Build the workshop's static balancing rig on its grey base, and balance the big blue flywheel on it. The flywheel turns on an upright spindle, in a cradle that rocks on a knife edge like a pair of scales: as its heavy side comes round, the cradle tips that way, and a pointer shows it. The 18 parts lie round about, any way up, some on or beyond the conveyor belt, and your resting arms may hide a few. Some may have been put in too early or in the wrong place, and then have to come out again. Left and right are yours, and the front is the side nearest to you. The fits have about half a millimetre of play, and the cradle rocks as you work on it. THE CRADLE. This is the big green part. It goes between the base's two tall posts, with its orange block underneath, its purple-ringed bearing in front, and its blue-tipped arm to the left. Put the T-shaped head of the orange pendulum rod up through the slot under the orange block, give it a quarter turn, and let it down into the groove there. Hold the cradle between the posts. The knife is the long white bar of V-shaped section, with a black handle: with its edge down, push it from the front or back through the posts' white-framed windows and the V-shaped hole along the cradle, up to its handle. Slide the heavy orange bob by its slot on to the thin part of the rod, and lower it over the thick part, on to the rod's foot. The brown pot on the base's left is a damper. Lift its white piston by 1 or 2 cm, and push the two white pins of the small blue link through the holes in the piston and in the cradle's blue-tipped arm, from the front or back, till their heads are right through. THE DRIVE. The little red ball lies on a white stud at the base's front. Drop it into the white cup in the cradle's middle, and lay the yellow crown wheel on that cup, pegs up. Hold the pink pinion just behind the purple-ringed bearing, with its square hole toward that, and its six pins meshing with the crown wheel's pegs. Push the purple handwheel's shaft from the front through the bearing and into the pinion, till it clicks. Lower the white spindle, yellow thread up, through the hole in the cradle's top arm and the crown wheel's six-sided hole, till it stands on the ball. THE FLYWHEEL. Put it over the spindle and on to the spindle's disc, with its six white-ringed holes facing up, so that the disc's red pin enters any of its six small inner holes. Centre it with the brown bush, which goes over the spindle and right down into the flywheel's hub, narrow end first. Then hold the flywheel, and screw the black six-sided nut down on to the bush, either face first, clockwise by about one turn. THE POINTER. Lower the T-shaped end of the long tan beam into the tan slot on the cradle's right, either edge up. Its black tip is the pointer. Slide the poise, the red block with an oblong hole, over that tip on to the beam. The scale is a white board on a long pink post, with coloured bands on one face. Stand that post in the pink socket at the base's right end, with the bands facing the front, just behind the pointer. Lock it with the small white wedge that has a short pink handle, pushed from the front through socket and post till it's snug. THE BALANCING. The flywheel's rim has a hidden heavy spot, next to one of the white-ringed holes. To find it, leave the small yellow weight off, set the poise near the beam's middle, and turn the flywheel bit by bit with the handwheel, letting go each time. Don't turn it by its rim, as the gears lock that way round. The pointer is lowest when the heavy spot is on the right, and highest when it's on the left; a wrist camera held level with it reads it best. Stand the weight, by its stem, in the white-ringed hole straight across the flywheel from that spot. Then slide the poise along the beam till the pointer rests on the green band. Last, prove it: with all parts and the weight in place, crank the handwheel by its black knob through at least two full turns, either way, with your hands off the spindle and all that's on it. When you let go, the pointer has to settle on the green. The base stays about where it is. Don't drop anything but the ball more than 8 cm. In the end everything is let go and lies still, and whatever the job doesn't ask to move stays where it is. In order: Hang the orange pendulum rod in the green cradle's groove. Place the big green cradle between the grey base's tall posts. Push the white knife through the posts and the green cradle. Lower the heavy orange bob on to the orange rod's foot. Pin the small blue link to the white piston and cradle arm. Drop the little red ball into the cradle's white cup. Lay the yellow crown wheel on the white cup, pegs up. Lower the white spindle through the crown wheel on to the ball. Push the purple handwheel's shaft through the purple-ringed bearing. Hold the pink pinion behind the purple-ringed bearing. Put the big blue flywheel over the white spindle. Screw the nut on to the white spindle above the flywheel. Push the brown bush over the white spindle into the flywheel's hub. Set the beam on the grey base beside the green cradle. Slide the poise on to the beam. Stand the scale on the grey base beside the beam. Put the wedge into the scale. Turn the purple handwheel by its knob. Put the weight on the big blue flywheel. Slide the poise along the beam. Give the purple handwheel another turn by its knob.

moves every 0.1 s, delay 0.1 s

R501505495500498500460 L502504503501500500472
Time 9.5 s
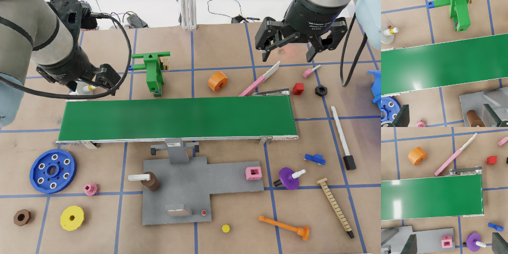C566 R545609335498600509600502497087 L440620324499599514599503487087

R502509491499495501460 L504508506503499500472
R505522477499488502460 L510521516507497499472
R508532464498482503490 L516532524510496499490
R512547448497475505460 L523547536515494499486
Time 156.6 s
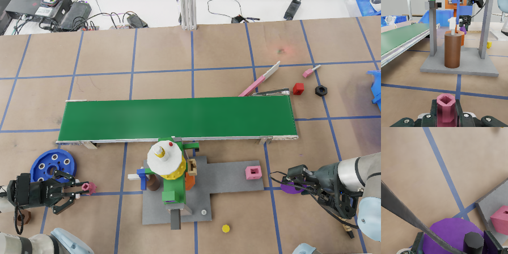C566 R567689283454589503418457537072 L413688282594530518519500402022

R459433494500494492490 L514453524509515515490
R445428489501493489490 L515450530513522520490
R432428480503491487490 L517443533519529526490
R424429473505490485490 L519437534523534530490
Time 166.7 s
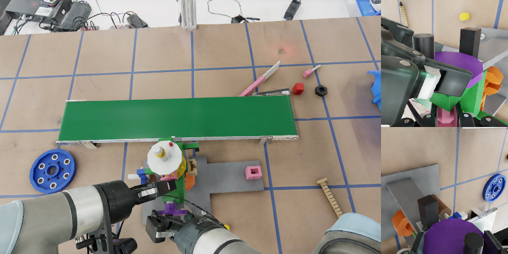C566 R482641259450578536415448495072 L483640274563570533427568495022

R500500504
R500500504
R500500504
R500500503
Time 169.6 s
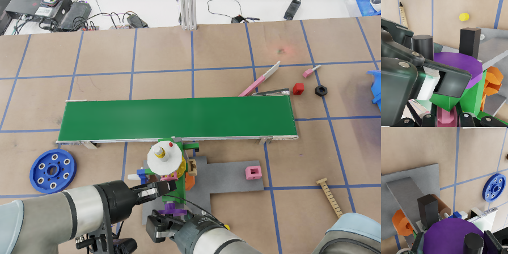C566 R482640259450578536415448495072 L483640274563571532427568495022

R500500505
R500500505
R500500506501500499490
R500500505
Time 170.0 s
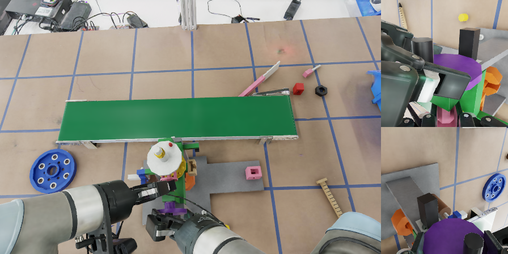C566 R482640260450578536415448495072 L483640274563571532426568495022

R500500504
R501500503
R501500503
R501499503
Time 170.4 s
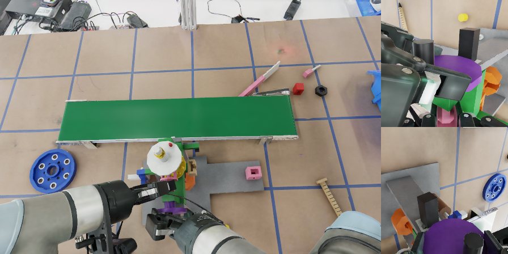C566 R482641260450579536415448494072 L483640274563571532426567495022

R501499503
R501499503
R501500503
R501500503
R501500503
R501500503
R501499503
R501499503
R501499503
R501499502
R501500501
R501500500
hold
R501499499
R501500498
R501500497
R501500498
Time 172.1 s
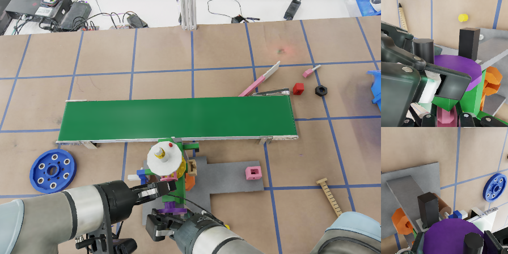C566 R482641259450579537415448494072 L483640273563571532426568495022

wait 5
R500500499
R500500498
R500500498
R500500497
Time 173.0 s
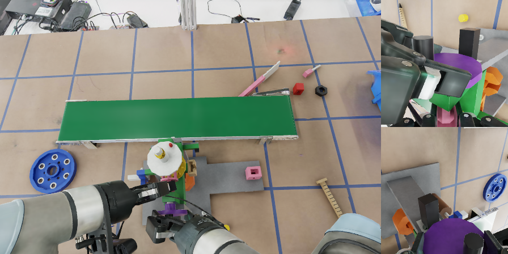C566 R482641259450578537415448494072 L483640273563571532426568495022

R500500498
hold
hold
hold
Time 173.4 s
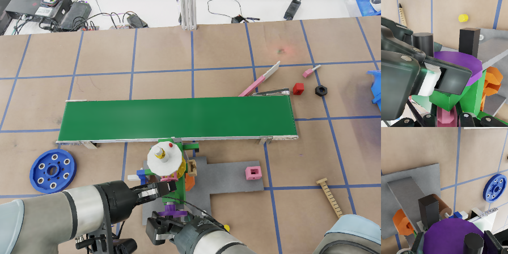C566 R482641258450578537415448494072 L483640273563571532426568495022

hold
R500500498
R500500496 L500500499500501501490
R500500494500500501490
R500500494
R501500495
R501500497
R500500500
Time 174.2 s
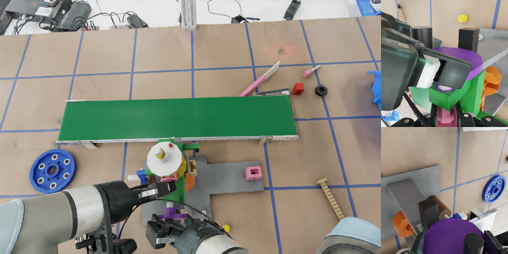C566 R482641257450578537415448494072 L483640273563571532426567496022

R500500502
R500500504
R500500505
R500500506
R500500506
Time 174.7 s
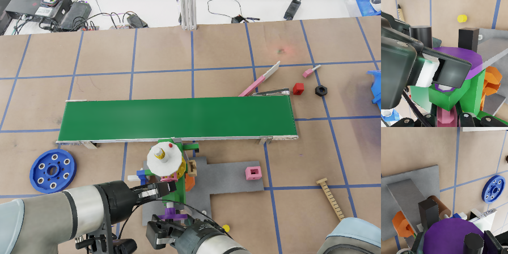C566 R482641257449578537415448494072 L483640273563571532426567496022

R500500505
R500500505
R500500505
R500500506
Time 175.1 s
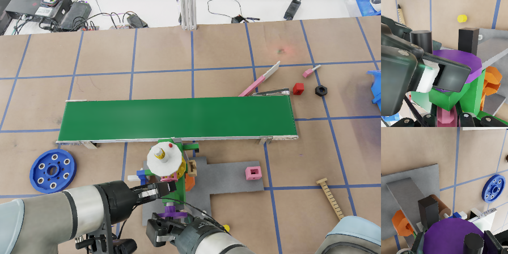C566 R482641258449578537415448494072 L483640273563571532426567496022

R500500506
R500500506
R500500506
R500500506
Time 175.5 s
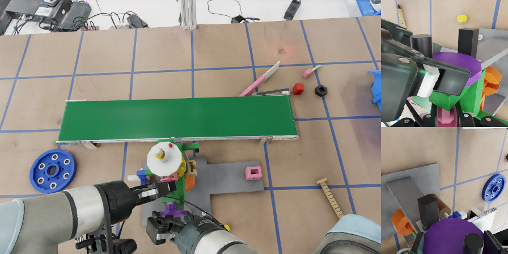C566 R482641259449578537415448494072 L483640273563571532426567496022

R500500506
R500500505
R500500504
R500500503
